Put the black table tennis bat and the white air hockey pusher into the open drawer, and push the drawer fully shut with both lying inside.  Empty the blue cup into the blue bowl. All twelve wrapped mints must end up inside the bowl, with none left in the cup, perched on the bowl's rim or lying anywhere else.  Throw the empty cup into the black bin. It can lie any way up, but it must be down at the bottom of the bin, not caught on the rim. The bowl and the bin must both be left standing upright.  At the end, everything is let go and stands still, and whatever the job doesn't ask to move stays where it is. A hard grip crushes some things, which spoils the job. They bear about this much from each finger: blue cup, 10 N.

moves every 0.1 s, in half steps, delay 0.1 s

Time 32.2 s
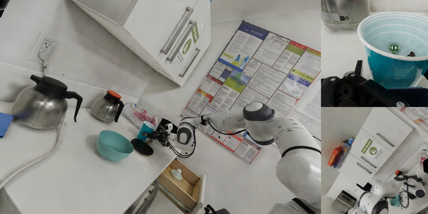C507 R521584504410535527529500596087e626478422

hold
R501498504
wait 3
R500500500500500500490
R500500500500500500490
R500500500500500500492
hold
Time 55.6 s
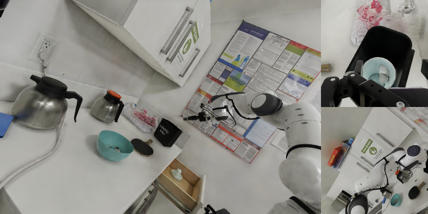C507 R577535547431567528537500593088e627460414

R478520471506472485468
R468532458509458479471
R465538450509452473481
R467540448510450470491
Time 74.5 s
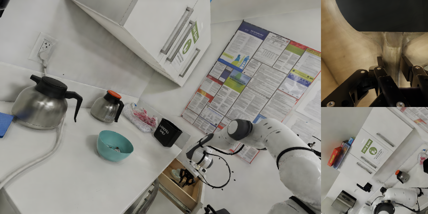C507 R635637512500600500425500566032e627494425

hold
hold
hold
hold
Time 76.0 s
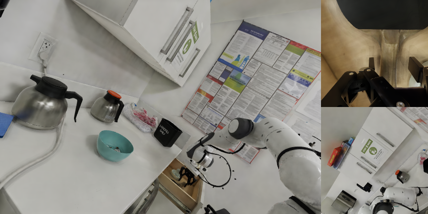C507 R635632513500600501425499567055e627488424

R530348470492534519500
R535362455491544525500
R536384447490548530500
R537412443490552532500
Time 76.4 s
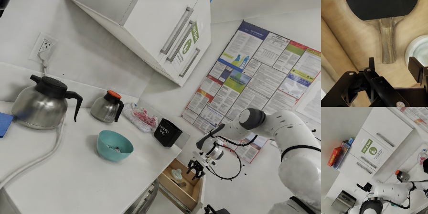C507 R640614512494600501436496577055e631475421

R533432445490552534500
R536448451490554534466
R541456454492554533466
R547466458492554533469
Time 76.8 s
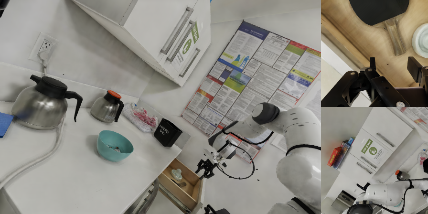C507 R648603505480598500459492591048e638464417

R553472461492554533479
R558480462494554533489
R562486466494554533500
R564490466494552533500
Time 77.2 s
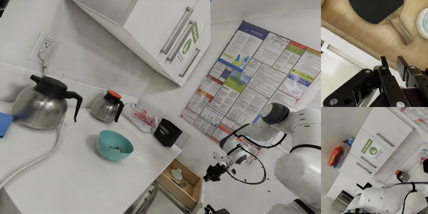C507 R658600498468595503485491598021e647459414

R566490467494552533500
R567496471496554533500
R567500473496554535500
R560524480498548531500
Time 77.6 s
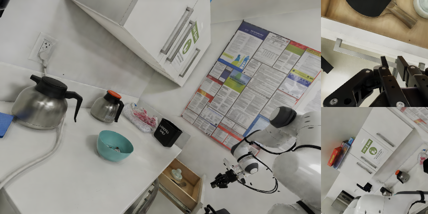C507 R670600491457590510511494599021e656458411

R553546485498544529500
R542560495499536522500
R525582507500524516500
R512596517502516512500
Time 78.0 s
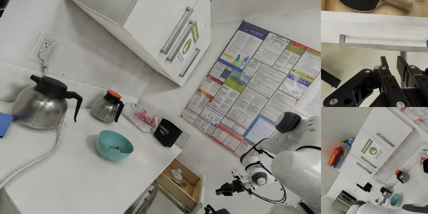C507 R679604484450585517532499595021e664461410

R508606529503508508500
R509592535507506505500
R509596539508504503500
R507600539510504501500
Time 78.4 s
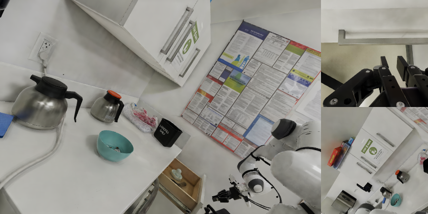C507 R678616483447583517535504593021e667469413

R505608540510502501500
R507592537508502501500
R491576543508502501500
R476558551510504501500
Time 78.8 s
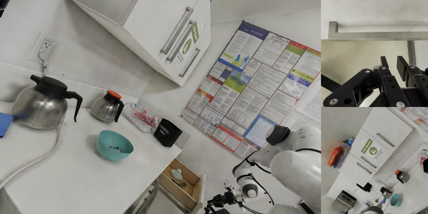C507 R677628484447583517535504594021e668478416

R461540557510504499500
R451528557510504499500
R439522558508502497500
R429520558506504497500
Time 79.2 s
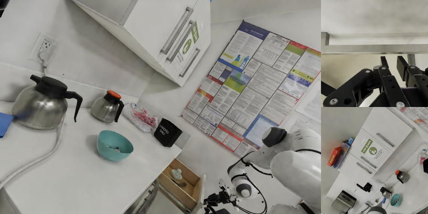C507 R670632488447583518535502594021e666482418

R427516556506504501500
R413512562504506503500
R405510563504506503500
R409510562504506503500
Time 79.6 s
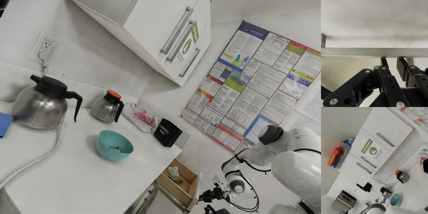C507 R661633492448583518534501594021e662483420

R405510563504506503500
R403510563504506503500
R409510562502506504500
R407510562502506504500
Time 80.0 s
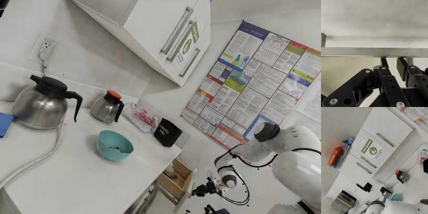C507 R649632497448583518534500594021e657483422

R403510563502506504500
R409510562505508505500
R405510563505508505500
R403510565505508505500
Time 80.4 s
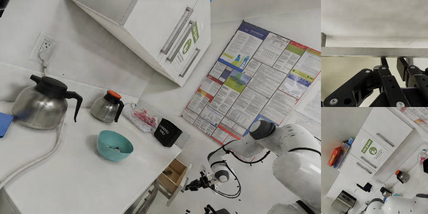C507 R636632502448584518534501594021e651484423

R409512562503508506500
R405512563502508504500
R401512565502508504500
R407512562502508504500
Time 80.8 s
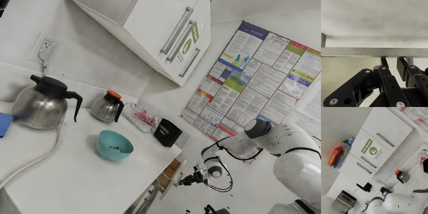C507 R624632506448584518534501594021e645486425

R403512565505506505500
R405512563505506505500
R411512562505506505500
R434512553502508504500
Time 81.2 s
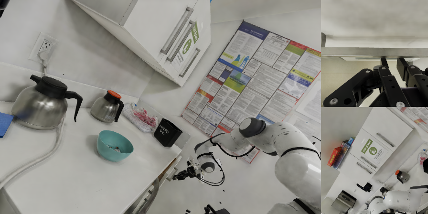C507 R612632511448583518534500594021e639489425

R444512548502508504500
R451512545502506504500
R457512542502506504500
R461512541502506504500
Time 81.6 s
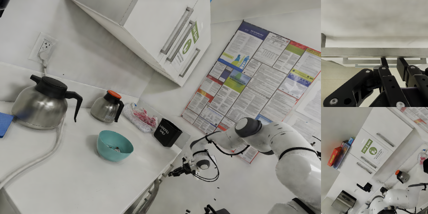C507 R604632514448583519534501594021e634492426

R467512539502506502500
R469512538502506502500
R472512536
R472512536
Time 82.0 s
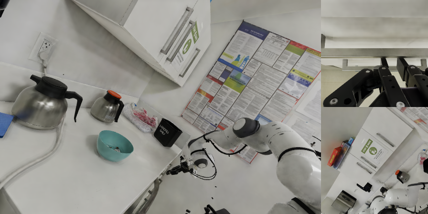C507 R600633516448583519535501594021e632493426

R468510536
R466506537
R468504536
R470502534
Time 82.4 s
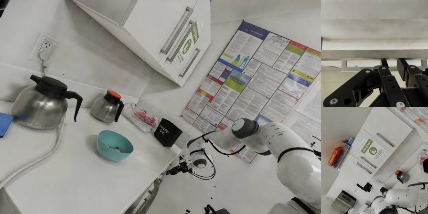C507 R600634517448584519536501593021e632494426

R470502534504502503500
R470500534504502503500
R470500534504502503500
R472498532505502505500
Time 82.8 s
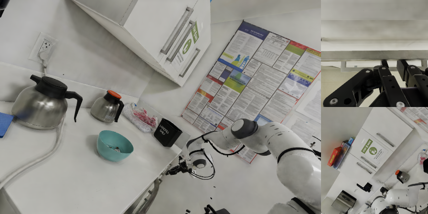C507 R599634517449584519536501593021e631495426

R474494532503502506500
R476492529503502506500
R476490529503502506500
R476490529503502506500
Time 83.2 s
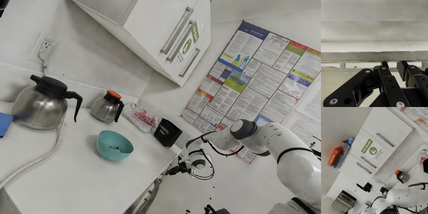C507 R599635517449584519536501593021e631496426

R476490529505502505500
R502482518505502505540
R531476508505502505540
R556468497505502505540
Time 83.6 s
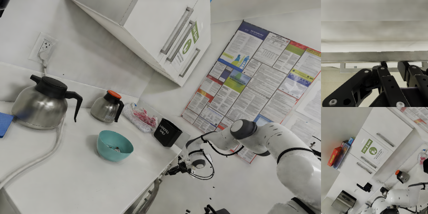C507 R599635517449584519536501593029e631496426

R561466492503502506540
R576458480503500506540
R577452472503500506535
R574448466503498506526
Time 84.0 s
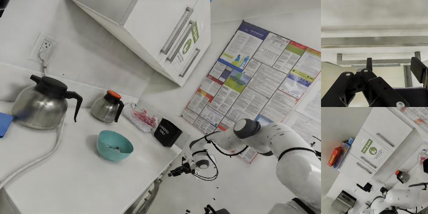C507 R607632517450584521537500593066e635492426

R557454471501498506517
R564440466501498506507
R576428460501498506500
R564440464503498506500
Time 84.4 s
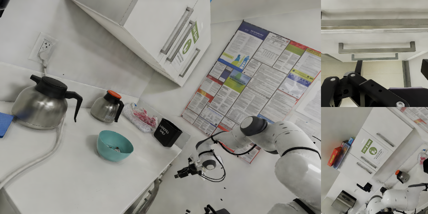C507 R616627514449584521537500593087e640486425

R547454472503498506500
R525472479503498506500
R512484486
R507490491
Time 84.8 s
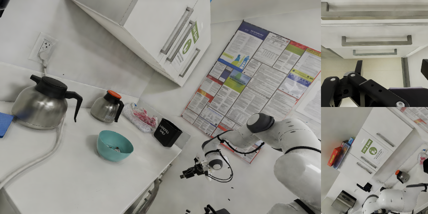C507 R622621511449584520537500593087e643479423

R505490495
R508490497
R508492499
R508494501
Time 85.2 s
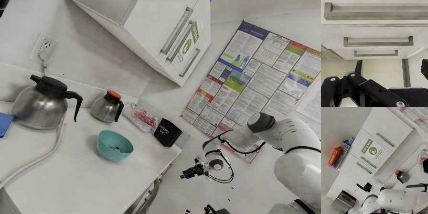C507 R622621510448583521536500593087e643478423

R504498501
hold
hold
hold
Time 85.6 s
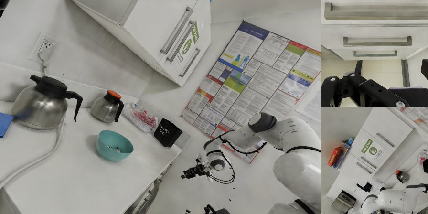C507 R623620510447582521536500593087e644478422

hold
hold
hold
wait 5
R504502501
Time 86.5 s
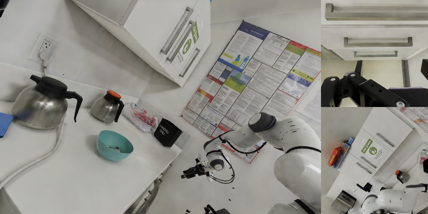C507 R622620510447582521536500593087e644478422

R504502501
hold
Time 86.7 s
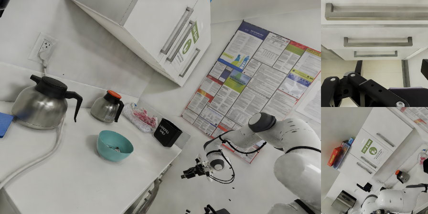C507 R622620510447582521536500593087e644478422

done
